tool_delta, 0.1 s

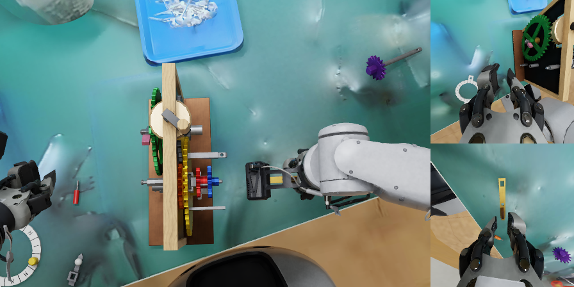R 163 896 93, -13 99 0, -4 0 100, 22. L -270 697 72, 21 80 55, 97 -22 -6, 15. Camera 946, 0 98 18, 100 0 0

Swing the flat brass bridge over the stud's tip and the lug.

R500500500500500500500 L492484500502502496501
